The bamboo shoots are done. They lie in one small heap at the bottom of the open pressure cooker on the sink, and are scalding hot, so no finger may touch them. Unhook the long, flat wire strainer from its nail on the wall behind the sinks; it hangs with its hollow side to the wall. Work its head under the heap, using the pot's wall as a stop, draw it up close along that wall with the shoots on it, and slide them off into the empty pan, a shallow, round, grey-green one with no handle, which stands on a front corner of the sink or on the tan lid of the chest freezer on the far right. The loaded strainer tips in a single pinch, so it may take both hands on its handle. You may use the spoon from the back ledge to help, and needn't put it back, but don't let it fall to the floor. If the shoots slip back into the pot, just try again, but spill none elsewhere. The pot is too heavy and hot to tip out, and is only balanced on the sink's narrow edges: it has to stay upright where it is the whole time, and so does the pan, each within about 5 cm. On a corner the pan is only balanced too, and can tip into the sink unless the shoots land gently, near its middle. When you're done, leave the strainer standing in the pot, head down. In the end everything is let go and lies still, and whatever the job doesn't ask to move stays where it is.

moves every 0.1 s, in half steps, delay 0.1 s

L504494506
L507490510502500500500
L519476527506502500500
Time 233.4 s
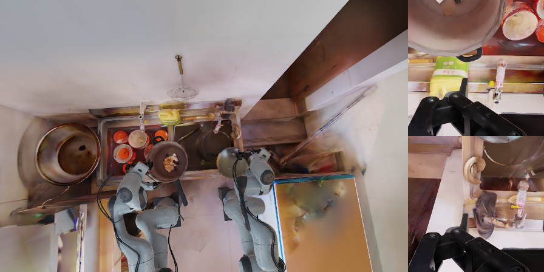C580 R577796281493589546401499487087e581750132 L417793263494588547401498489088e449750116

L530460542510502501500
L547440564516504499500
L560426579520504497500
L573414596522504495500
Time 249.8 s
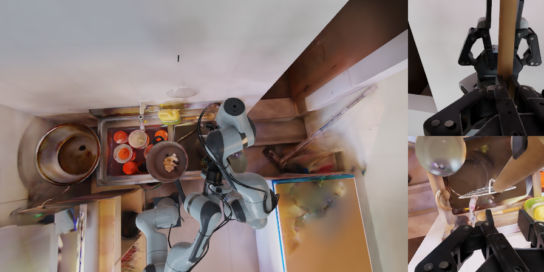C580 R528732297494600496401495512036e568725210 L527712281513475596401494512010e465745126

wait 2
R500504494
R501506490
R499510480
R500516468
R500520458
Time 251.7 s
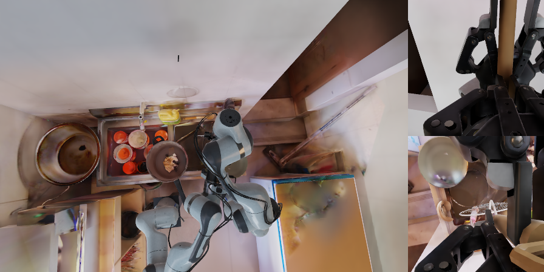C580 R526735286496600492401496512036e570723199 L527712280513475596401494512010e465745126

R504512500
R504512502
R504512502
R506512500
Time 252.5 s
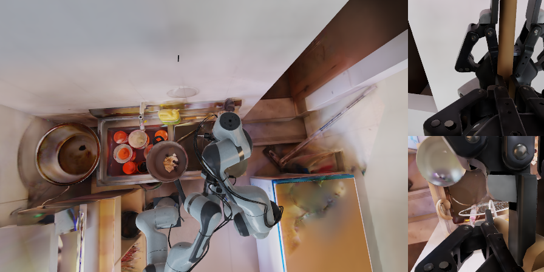C580 R526737285495600495401496512036e571723195 L527712280513475596401494512010e465745126

R504500502498500500463
R504500504498498500463
R502498504500498500467
R502498502500498500477
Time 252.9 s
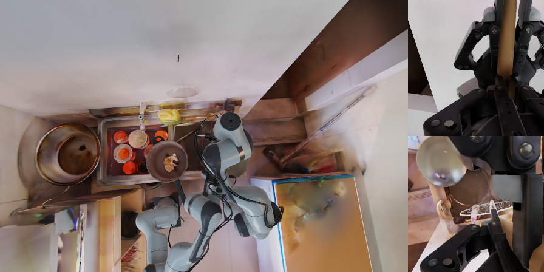C580 R526737286495600495401496513018e571723195 L527712281513475596401494512010e465745126

R500498502500498500486
R498498502500498500488
R498498502500498500488
R498498502500498500488
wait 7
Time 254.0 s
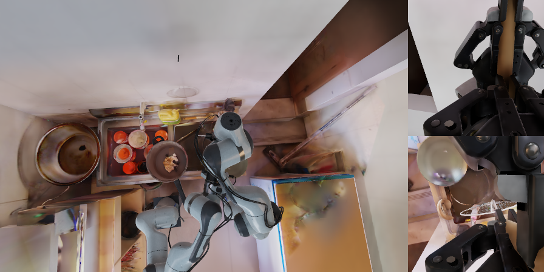C580 R527737286495600495401496512011e571723195 L527712281513475596401494512010e465745126

hold
L502500498500500500523
L502502498500500500523
L502502498500500500523
L500506500500500500513
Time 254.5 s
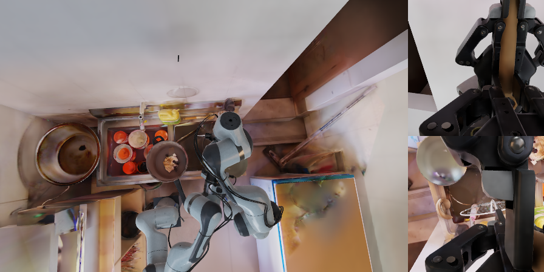C580 R526737286495600495401496511011e571723196 L527711280513474596401495512025e465745126

R504498498 L498510502
R504496496 L498510502
R504498494 L498510502
R502498494 L498510502
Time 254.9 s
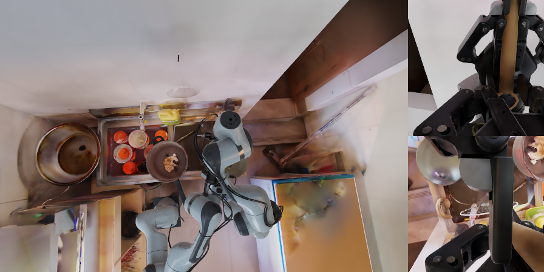C580 R526737287495600495401496511011e571723196 L527710280513474596401495512034e465745126

R502500494 L498510502
R502500494 L498508500
R502500494 L498504500
R502500496
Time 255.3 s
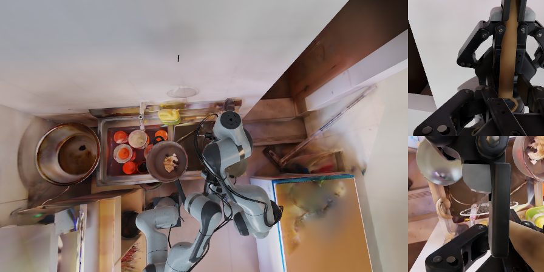C580 R526737286495600495401496511011e571723196 L527712281513475596401495512034e465745126

L496500492500500500519
L497500484500500502519
L494506466502500502534
L489508447502498500524
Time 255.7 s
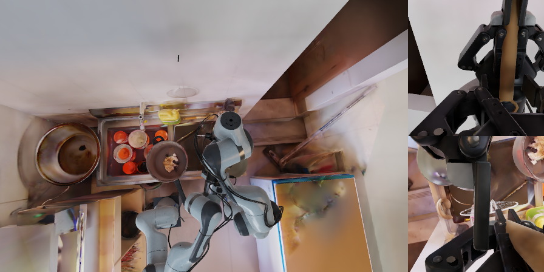C580 R526737286495600495401496512011e571723196 L528713280514475596401495513051e464745125

L475512435502496500532
L464512426502494500522
R500502496500498500490 L439508449502486502514
R498500492500494500490 L417506474502480502500
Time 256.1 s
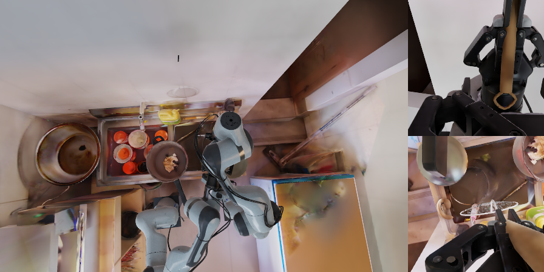C580 R526737286495600495401496512011e571723196 L527715273514475596401495513085e462749121

R497500486500490500490 L402502507502474502500
R495498482500484500490 L398502529500472502500
R493496478500480502490 L400500541500472502500
R489494471500474502490 L403496547500474502500
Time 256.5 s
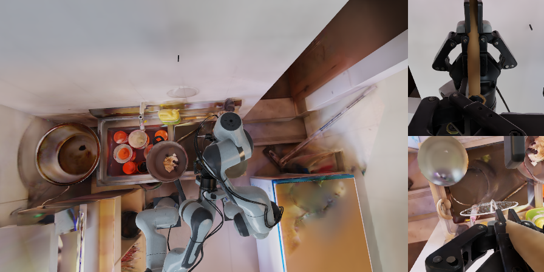C580 R527736285496600495401496510011e571723195 L515716274503474597400495502088e461753117

R488494467500472502490 L405492549500474502500
R486494463500468502490 L407490551500474504500
R485496471500474502490 L434490539500480504500
R486496469502472504490 L434492539500480504500
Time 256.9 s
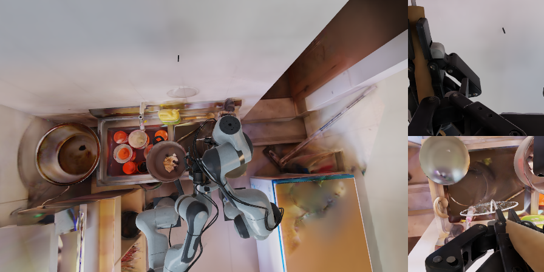C580 R526735282496600495400496500011e571723194 L503716281492474596401496491088e465752118

R486496453498466502490 L413492550500476504500
R485492441498460502490 L389494566498468504500
R491494435496464502490 L393496565498470504500
R496496420492460500490 L370498576496466502500
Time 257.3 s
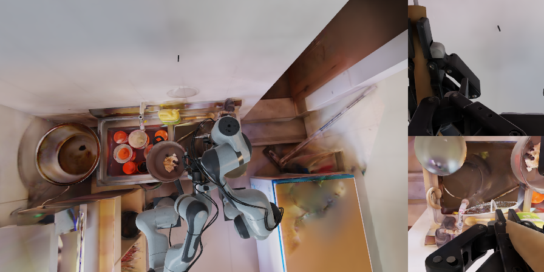C580 R523734284494600499401494491011e571723194 L500715281489473596401496488088e466752119

R502496414490466497490 L378500574496468502500
R505496400488462495490 L354500585494462502500
R509498396486466495490 L358500583494464500500
R515498393484468493490 L362502581494464500500
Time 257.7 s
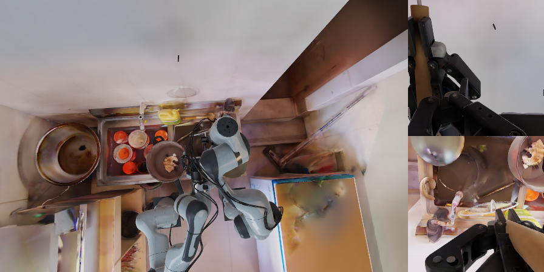C580 R520733286492600502402493484011e571723194 L498715282487472595401495485088e466753119

R520500387482472493490 L366502579494466500500
R524500385482474493490 L368504579494466500500
R524500385480476493490 L368504579494466498500
R524500385480476491490 L368504579494466498500
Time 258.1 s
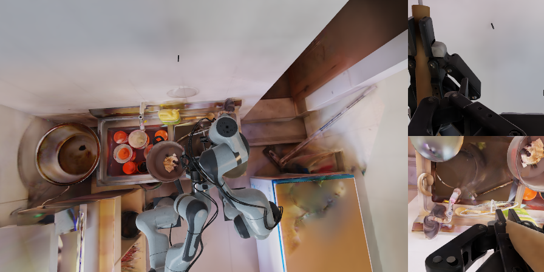C580 R519733287492600503402492481011e571723194 L498715282487471595401494484088e467753119

R524500385480476491490 L368504579492466498500
R524500385480476491490 L368504579492466498500
R524500385480476491490 L368504579492466498500
R524500385480476491490 L368504579492466498500
R524500385480476491490 L368504579494468498500
R524500385480476491490 L368504579494468498500
R524500385480476491490 L368504579494468498500
R500500500500500500490 L500500500500500500500
hold
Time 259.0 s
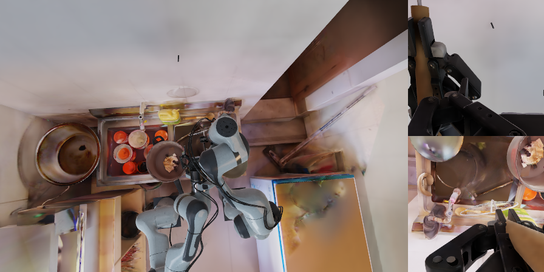C580 R519733287492600503402492481011e571723194 L498714282487471595402493484088e467753119

R500500502 L500500498
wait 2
L500502492
L501504486
L504510466
L507512448
L499514432502496502500
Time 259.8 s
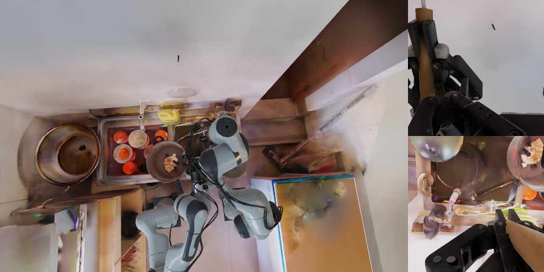C580 R519733287492600503402492481011e571723194 L499716281488472595401494485088e466754118

L490516421502494502500
L461514438502486502500
L432512459502478502500
L409506487502472502500
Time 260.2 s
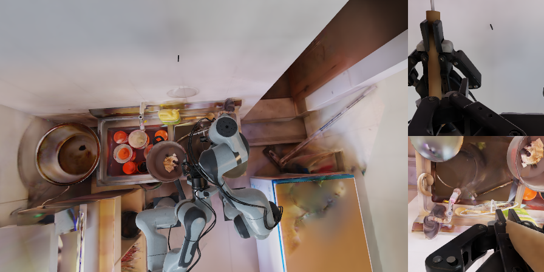C580 R519733287492600503402492481011e571723194 L498718273485472595402494483088e462758113

L397502509500470502500
L397498521498470502500
R498500498 L397494527498470502500
R498498496500496500490 L398492529498470502500
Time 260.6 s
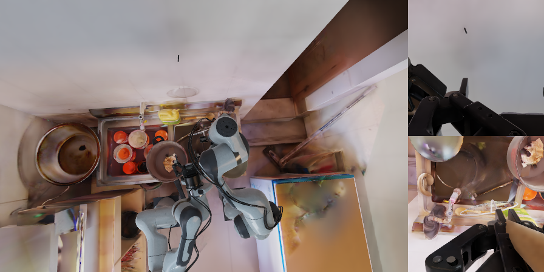C580 R519733287492600503402492481011e571723194 L484720274473471592405494470088e463761111

R498498494 L400492531498470504500
R498498494 L429492522498478504500
R497498486500490500490 L429492524498478504500
R495498478500486500490 L425490524498478504500
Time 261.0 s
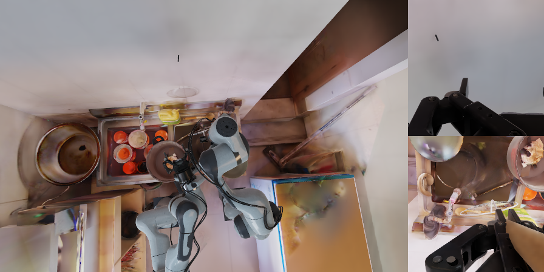C580 R519733287492600503402492481011e571723194 L471720278460471587410495457088e469760114

R496496470500482500490 L412490528498474504500
R493496472500484500490 L433490525498482504500
R492498466500480500490 L429490520498480504500
R490498457500476502490 L423486518498480504500
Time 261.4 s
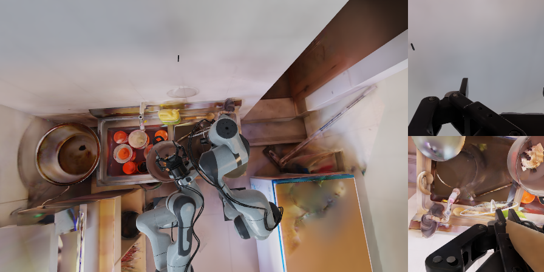C580 R519733285492600503403493476011e571723193 L460721281451471582415494447088e473759117

R488500451498474502490 L411484516500476502500
R490502457498478502490 L433486513498482502500
R488502455498476502490 L429486510498480502500
R486502451498472504490 L423486508498480504500
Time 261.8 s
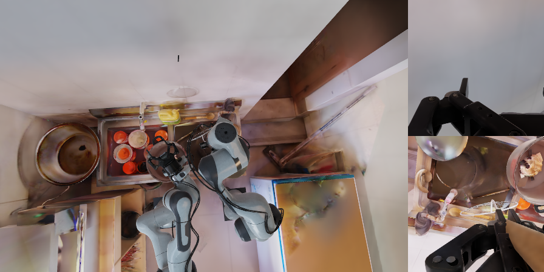C580 R519732281493600502406494467011e572723191 L448721283442472577421494439088e477757120

R485500447498468504490 L410484505500476504500
R486500453498474504490 L428484506498482504500
R486500453498472504490 L424486506498480502500
R484500453496470504490 L420486506500478502500
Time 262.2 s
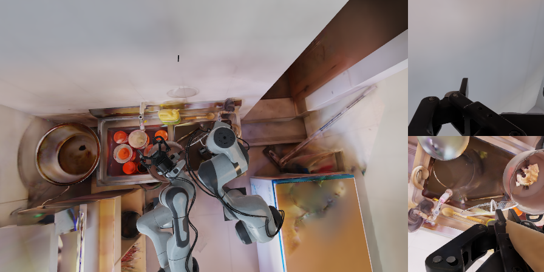C580 R518731276493600501411494456011e572723188 L437721283435472570428494431088e479755124

R482500451496466504490 L410484505500476502500
R484502461496474504490 L429484508500482502500
R482502463498472504490 L425484508500482502500
R482504465498470504490 L422480504500480502500
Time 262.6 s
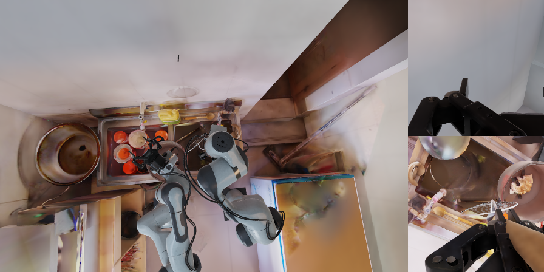C580 R517731271493600500417494445011e573723187 L425721282427472562437493423088e482753128

R478504463498466504490 L408478501500476502500
R482504467496472504490 L430478504500482500500
R479506471496472504490 L428480500500482500500
R477508473496470504490 L424480494500482502500
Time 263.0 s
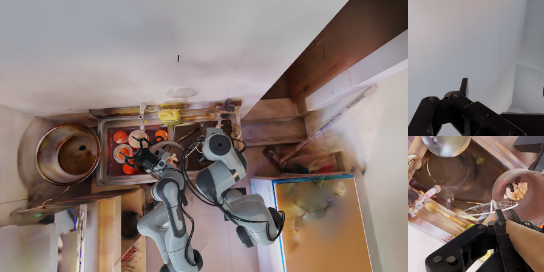C580 R515731268494600499425495435011e573723186 L413721281421472554446493416088e484751132

R471508473498466504490 L411478485500478502500
R475508475498474504490 L430480490500484502500
R471510479498472504490 L429480486502482500500
R469512482498470504490 L425480482502480502500
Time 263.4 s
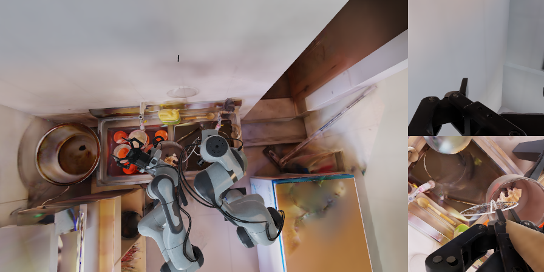C580 R512732266494600498433495426011e573723186 L402721278416472546454492411088e485749136

R463516484496466504490 L413480476502478502500
R467514486498474504490 L431480484500484502500
R460516492498472504490 L427482482500482500500
R456518498498470504490 L423480480500480500500
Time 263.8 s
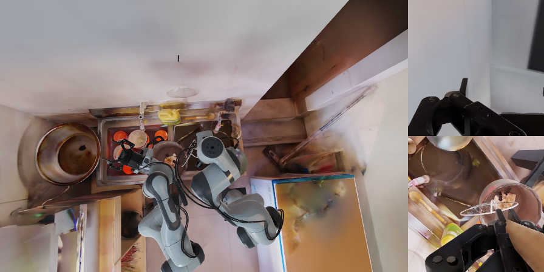C580 R510733264495600496443494418011e573723186 L392721274412472537463493407088e486747140

R448520501498466504490 L411480473500478502500
R454516504500474506490 L431480482500484502500
R450516505500472506490 L427482480500482500500
R448514507500470506490 L423480476500480500500
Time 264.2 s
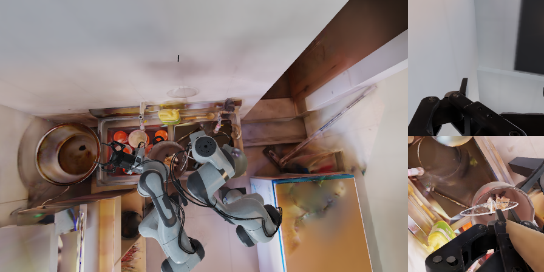C580 R506736264496600495454494411011e572723188 L381721270408472528473493404088e486745144

R441516509500466506490 L414480468500476502500
R452512508500474506490 L431480478500482502500
R449510509500474504490 L429482472500482502500
R449508511500474504490 L428480464500482502500
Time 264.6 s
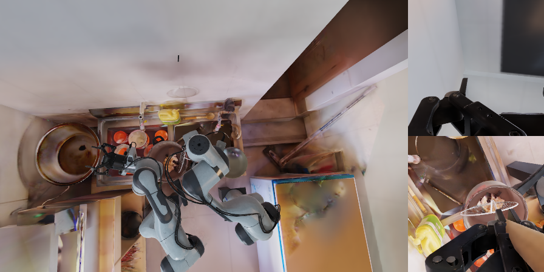C580 R501739264497600493465493406011e571723191 L371721265406472518483493402088e486742149

R445506513502472504490 L420480452500478502500
R453502514502478504490 L438480465502484500500
R457502514502480504490 L438482461502484500500
R461500514504480504490 L436480455500482502500
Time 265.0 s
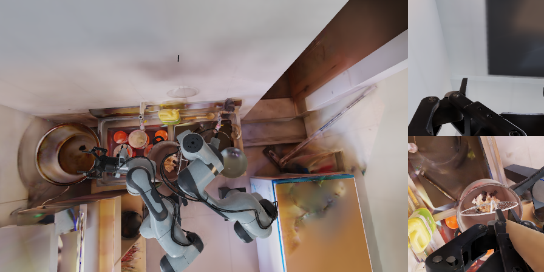C580 R496741265498600492476491403011e569723194 L361721258404472508494493400088e485740152

R459500514504480504490 L427480440500478502500
R465498512504484504490 L440482453500482502500
R469498510504488502490 L438482453500482500500
R473496511504490502490 L437482449500482502500
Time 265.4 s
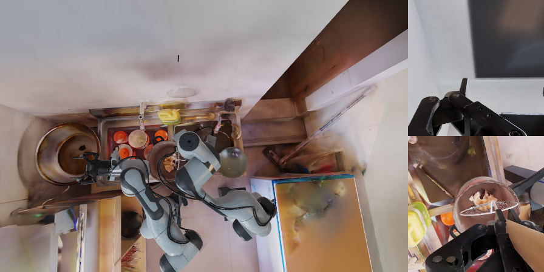C580 R493742266497600492482491402011e568723195 L354721251404472500503493400088e485739155

R475496511504490502490 L427480438500478502500
R478496509504490502490 L440482453500484502500
R480496509504492504490 L438482451500482500500
R482494507504494504490 L437482447500480500500
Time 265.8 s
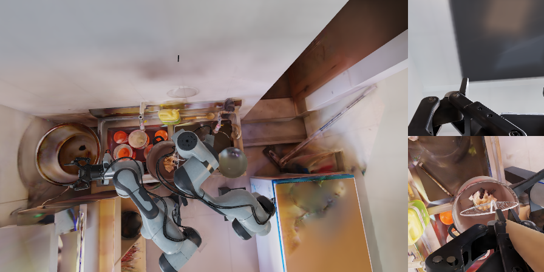C580 R492742266498600492484491402011e567723196 L346721243405471490512493401088e483737158

R482494507504494504490 L427480436500478502500
R482494505504494502490 L440482451500482502500
R482494505502494502490 L441482447500482500500
R486496505 L443482439500480500500
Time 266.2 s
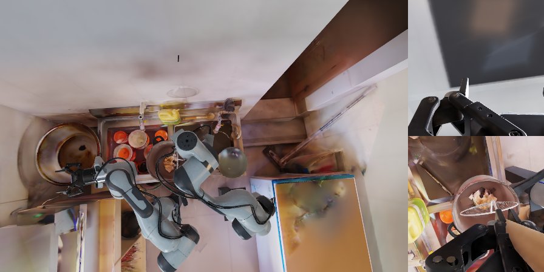C580 R491742267497600492485492401011e567723197 L338721234406472481522493403088e481735161

R490496505 L440480427500478502500
R494498504 L440480415498476502500
L445482409498476500500
L449482407498476500500
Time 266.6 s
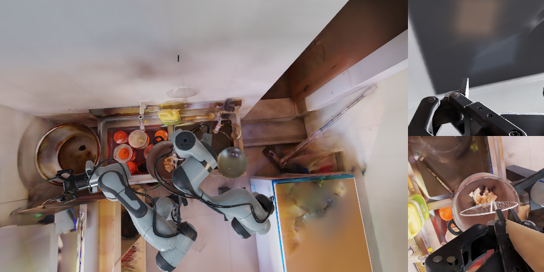C580 R489741267497600493487492401011e566723198 L331721224409471471532493406088e479733164

L461482432498482500500
L463482430498482500500
L464482426498480500500
R504502498 L458480412498478500500
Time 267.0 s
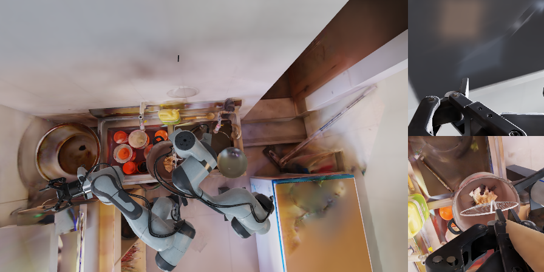C580 R489741267497600493487492401011e566723198 L326721213412472462541494409088e478732165

R504502498 L465482430496482500500
R504502498 L464482428496482500500
R504502498 L462482422496480500500
R504502498 L460482416496478500500
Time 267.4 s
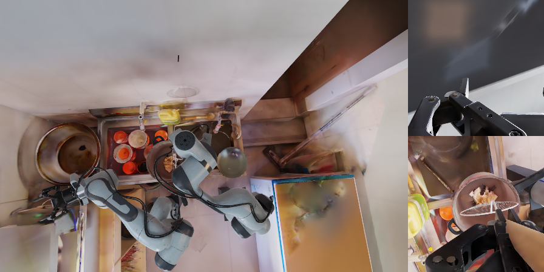C580 R489741267497600493487492401011e566723198 L322721202416472454549494413088e477731167

R504502498 L464482428496482500500
R504502498 L465482436498484500500
R502502498 L471482444498486500500
R502502498 L473482449498486500500
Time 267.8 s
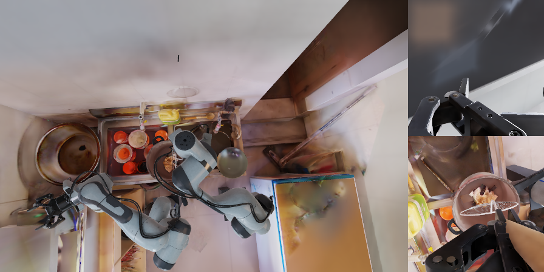C580 R489741267497600493487492401011e566723198 L319721192420471447557494418088e474730168

R502502498 L474482453498488500500
R502502498 L476482459498490500500
R502502498 L480482465498492500500
L482482467498492500500
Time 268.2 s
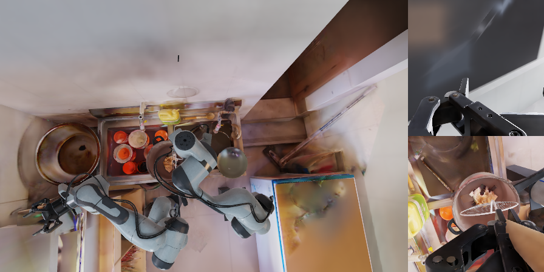C580 R489741267497600493487492401011e566723198 L316721186423472443561494421088e473729169

L484482469498492500500
L484482469498492500500
L482482469496492500500
L483482475496494500500
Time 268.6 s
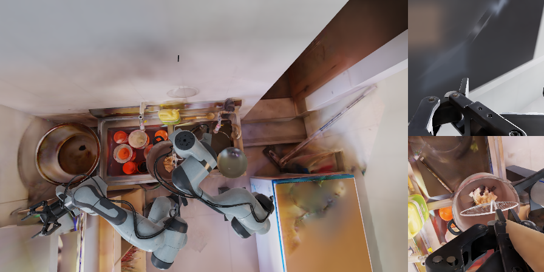C580 R489742267497600492487492401011e566723198 L315721183424472441563494422088e472729170

L485484479
L489484483
L491482486
L491482488
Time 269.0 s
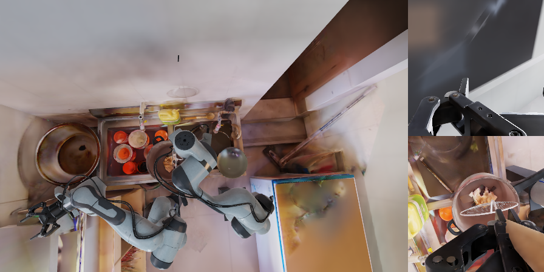C580 R489742267497600492487492401011e566723198 L315721182425471440564493423088e471728170

L491482488
L491486488
L492490494
L494496498
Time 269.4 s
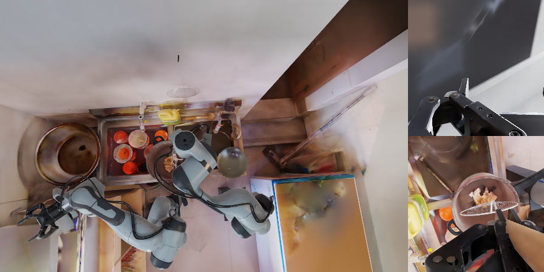C580 R489741267497600493487492401011e566723198 L314719180426470439565494424088e470728170

hold
hold
hold
hold
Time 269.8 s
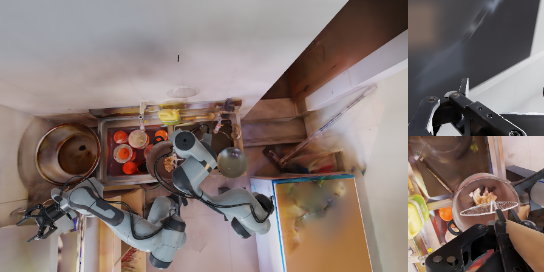C580 R490741267497600493487492401011e566723198 L313718180426470439565493424088e470728171

R494506500500502498490
R488512499500502496490
R468530500503500486490
R448546499503500478490
R428562498501500474490
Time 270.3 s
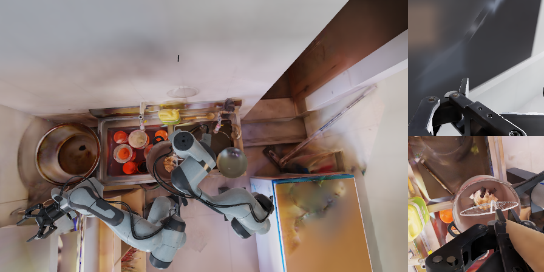C580 R489743267500600493487493401011e565724199 L313719181426471440565493424088e470728171

R416570498499502472490
R422562502499502476490
R424558506499502476490
R423556508499502476490
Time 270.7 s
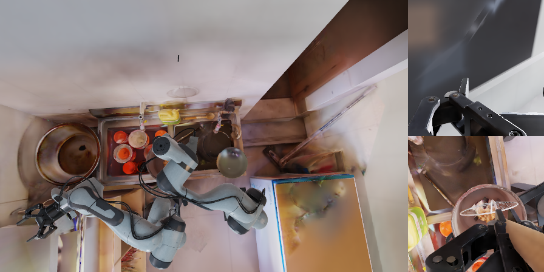C580 R480754266514599495487496401011e559725204 L313719181426471440565493424088e470728171

R426554506499502476490
R422558506499502478490
R420564504499502478490
R418566504499502478490
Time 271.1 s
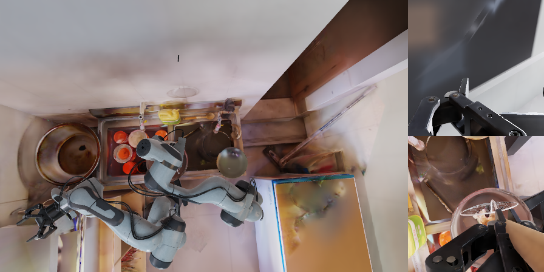C580 R473764266527596495487499401011e550730212 L313719180426471440565493424088e470728171

R422572502499502478490
R424576500499504480490
R430574500499504482490
R440578499499504486490
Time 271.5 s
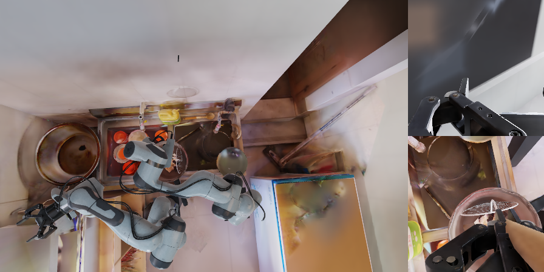C580 R464775266538592496487501401011e539737218 L313718180426471440564493424088e470728171

R450580499501504490490
R464560498500504494490
R472554501
R478552501
